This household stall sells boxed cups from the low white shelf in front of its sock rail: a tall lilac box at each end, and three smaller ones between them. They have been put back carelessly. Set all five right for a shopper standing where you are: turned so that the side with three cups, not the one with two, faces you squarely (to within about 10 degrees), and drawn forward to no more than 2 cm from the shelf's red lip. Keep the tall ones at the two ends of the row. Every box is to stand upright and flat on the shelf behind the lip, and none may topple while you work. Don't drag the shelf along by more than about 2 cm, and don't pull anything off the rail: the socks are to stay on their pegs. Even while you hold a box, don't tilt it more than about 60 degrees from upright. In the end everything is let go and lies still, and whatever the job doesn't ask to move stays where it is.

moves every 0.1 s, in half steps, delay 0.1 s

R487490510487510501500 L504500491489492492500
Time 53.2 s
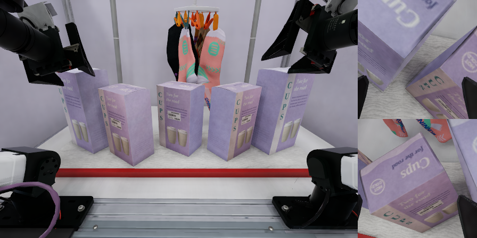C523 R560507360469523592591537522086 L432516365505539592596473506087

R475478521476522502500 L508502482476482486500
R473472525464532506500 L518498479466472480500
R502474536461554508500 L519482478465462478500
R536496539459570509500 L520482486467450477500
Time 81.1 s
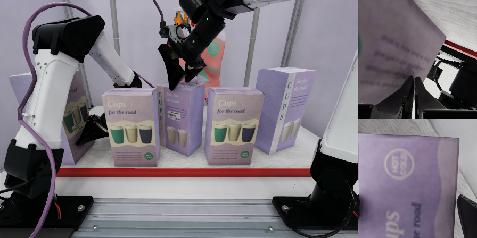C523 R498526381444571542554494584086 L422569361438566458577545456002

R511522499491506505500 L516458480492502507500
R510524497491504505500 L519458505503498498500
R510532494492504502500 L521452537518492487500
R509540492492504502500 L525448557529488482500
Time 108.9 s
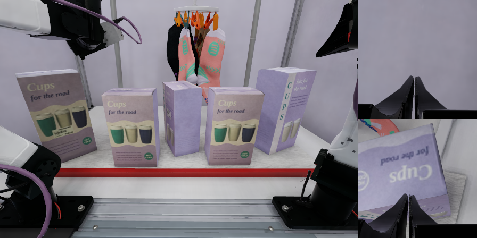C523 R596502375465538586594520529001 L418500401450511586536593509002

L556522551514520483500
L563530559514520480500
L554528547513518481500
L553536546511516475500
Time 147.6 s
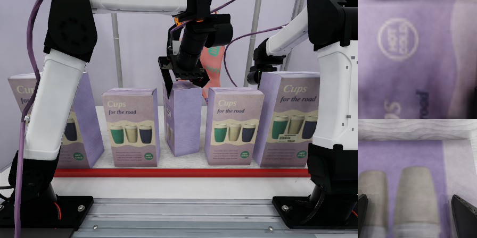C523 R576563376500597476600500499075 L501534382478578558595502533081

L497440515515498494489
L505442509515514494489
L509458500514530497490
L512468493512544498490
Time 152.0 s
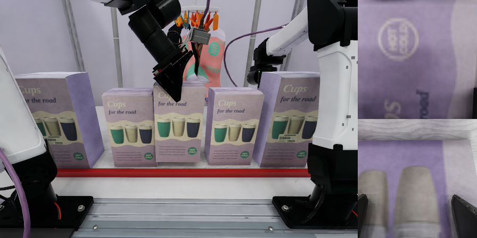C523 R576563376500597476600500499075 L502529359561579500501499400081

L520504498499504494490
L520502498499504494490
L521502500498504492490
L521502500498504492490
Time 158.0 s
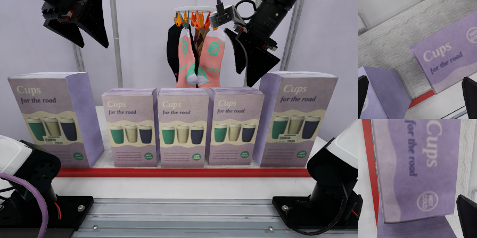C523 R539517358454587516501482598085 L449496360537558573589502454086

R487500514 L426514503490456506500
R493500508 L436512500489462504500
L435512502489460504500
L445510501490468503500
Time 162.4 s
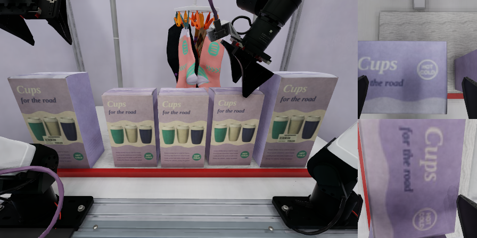C523 R538524360453587517500481598085 L425494361501557582600499499086

R487512521493494504500
R485510518490494503500
R487504514491494505500
R488502511491494505500
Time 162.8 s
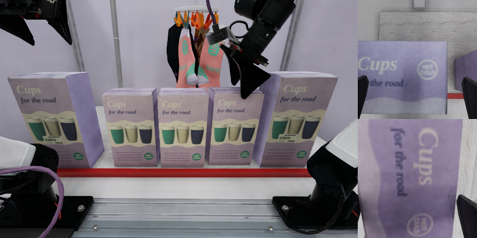C523 R538526362454588513500485599085 L425494361501557582600499499086

R488504507490494506500
R489506504487494505500
R488510502484494504500
R488514500481494504500
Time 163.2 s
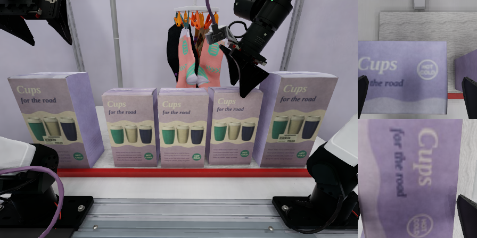C523 R538526364453588510500489599085 L425494361501557582600499499086

R488518495480494505500
R489524492480494505500
R490524494484494504500
R490518499489496504500
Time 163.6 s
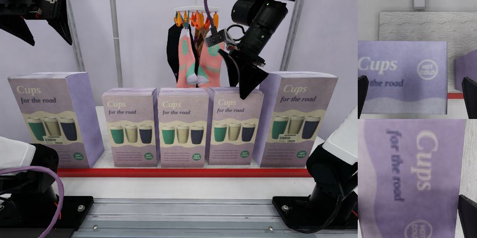C523 R538528362453588502500498600086 L425494361501557582600499499086

R491520500493496504500
R490526499495496503500
R492530498495496503500
R493530499
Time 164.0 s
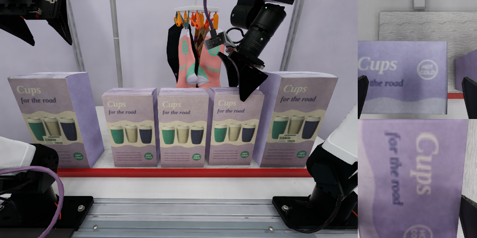C523 R538530362453588499500501600086 L425494361501557582600499499086

R493520499
R493512499
R493506499500496504500
R493506499500496504500
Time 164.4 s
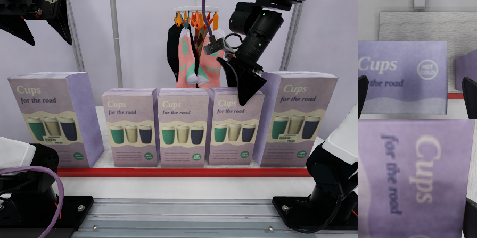C523 R538532362453588499500501600086 L425494361501557582600499499086

R493506499500496504500
R493506499500496504500
R493504499
R493500499
R495498498
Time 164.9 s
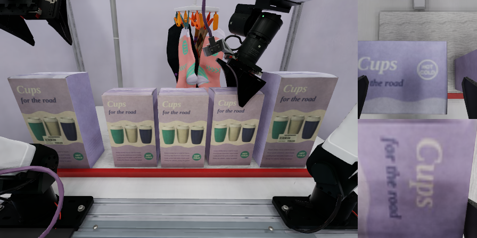C523 R537533362453588498498502600086 L425494361501557582600499499086

R497498499
hold
hold
hold
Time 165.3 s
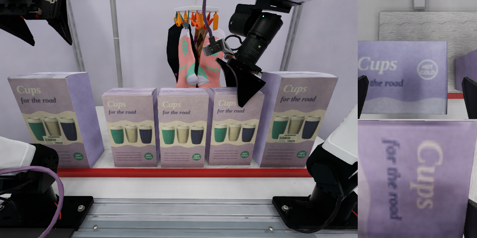C523 R537533362452588498498501600086 L425494361501557582600499499086

hold
R500500500500500500483
R500500500500500500483
R500500500500500500486
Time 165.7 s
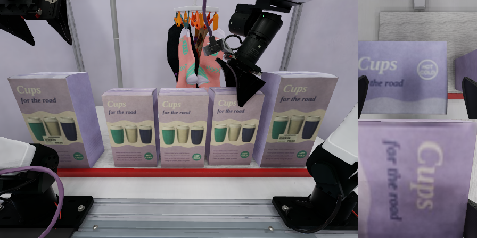C523 R537533362452588498498501600082 L425494361501557582600499499086

R500500500500500500488
R500500500500500500490
R500500500500500500490
R500500500500500500490
R497492502502500503490
R491484505503500505490
R490476506507500508490
R488468507508500509490
R493468499508500509490
R498468492507502508490
R492468486507502508490
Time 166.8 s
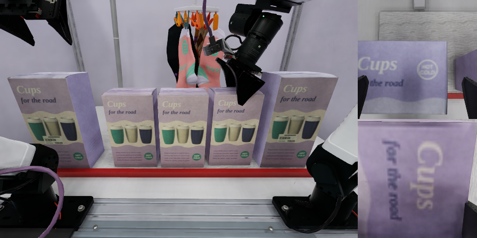C523 R537533362452587498498501600080 L425494361501557582600499499086

R487468482507502508490
R487474485504504507490
R491484484500504504490
R499494489498504501490
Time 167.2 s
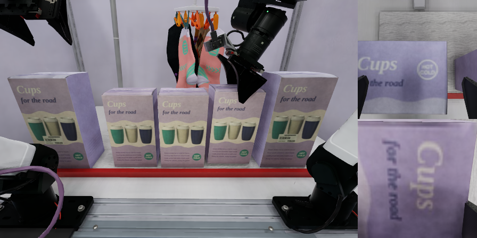C523 R536531360450587500498499600080 L425494361501557582600499499086

R503500489496504497490
R504500491496504497490
R503494494
R503492494
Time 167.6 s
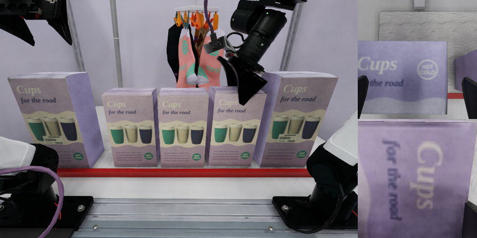C523 R537532359451587498499501600080 L425494361501557582600499499086

R502492495
R502492495
R502492495
R503492496
R501490497
R501490497
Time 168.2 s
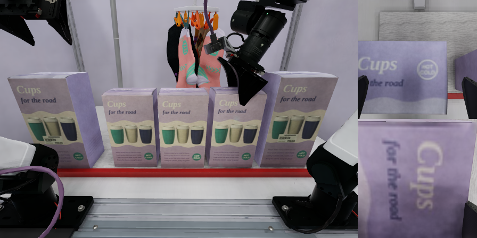C523 R537532358451587498500502600080 L425494361501557582600500499086

R500490500
R498490501
R499490503
R497492504
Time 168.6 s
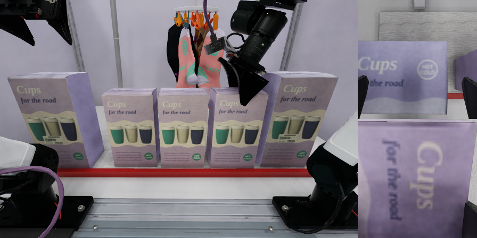C523 R537532358452588498500503600080 L425494361501557582600500499086

R497492504
R497496504
hold
hold
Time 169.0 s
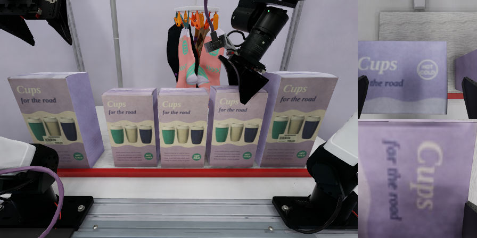C523 R537531358451587499500502600080 L425494361501557582600500499086

hold
R499504503
R499506503
R499512503
R499518503
R499520503
R500520500
R500518500499498498514
R500516500499498498507
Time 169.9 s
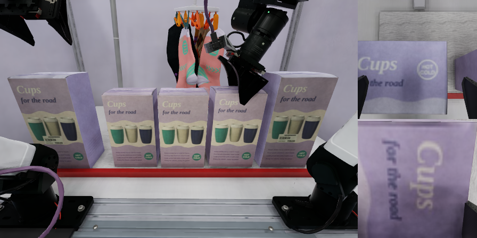C523 R537532358451587499500501600081 L425494361501557582600500499086

R500516500499498498505
R502516499
R502518499
R500520500
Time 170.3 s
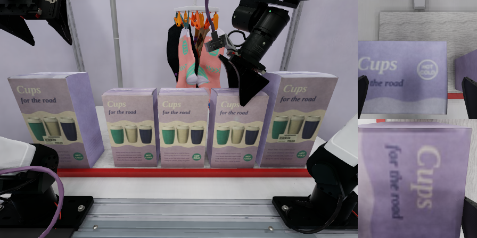C523 R537531358450587501500499600086 L425494361501557582600500499086

R501506502
R503494501
R503474501
R503452501
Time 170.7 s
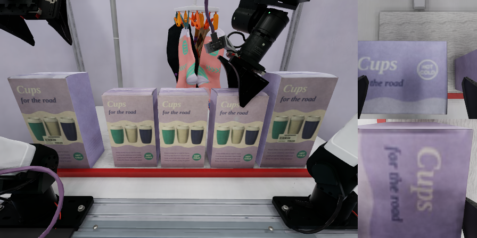C523 R537532358451587499500501600086 L425494361501557582600500499086

R503434501
R504428495
R507430492500500500500
R508436486501500502500
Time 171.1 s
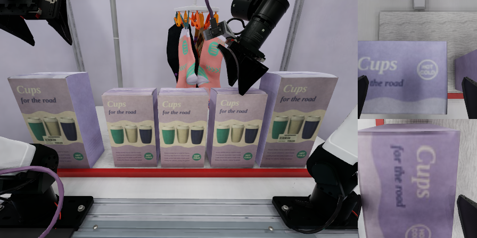C523 R535521361449586503500497600086 L425494361501557582600500499086

R513446481498500501500
R513450479496500500500
R527458483497514502500
R540468485496530505500
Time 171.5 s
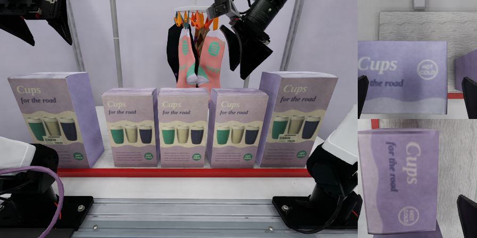C523 R536512361447584507500492600086 L425494361501557582600500499086

R551476485496542505500
R557474484498552508500
R557476486499554507500
R556482494499558507500
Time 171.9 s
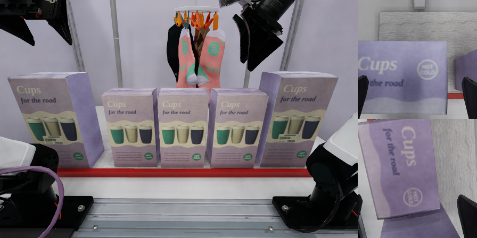C523 R542508359445581519520490598086 L425495361501557582600500499086

R555484499499558507500
R553486505499560507500
R553486505502560508500
R553486505502560508500
